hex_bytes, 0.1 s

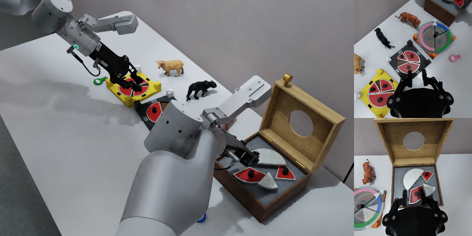R 143 575 488, 59 67 44, 60 0 -80, 29. L -106 585 722, 70 71 -10, -13 -1 -99, 22. Camera 717, 0 70 71, 100 0 0

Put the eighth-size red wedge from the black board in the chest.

7E180B8087FE7F380092A800800800800800800AFF
